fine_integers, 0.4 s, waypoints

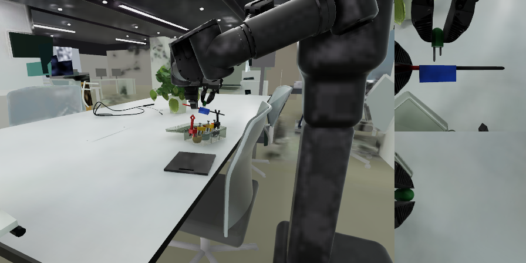R 481 -197 141, 39 -10 -91, -80 -52 -29, 16. L 510 -132 123, 18 -69 -70, -19 68 -71, 6. Camera 89 833 297, 38 -89 -28, -92 -39 -1
48136,-19678,14112,-25783,14736,-6080,1648,51016,-13237,12306,-3719,27864,-11651,575

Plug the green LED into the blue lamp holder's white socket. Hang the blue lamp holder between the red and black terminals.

47923,-19345,14283,-25785,14731,-6089,24,51012,-13290,12371,-3691,27863,-11686,0
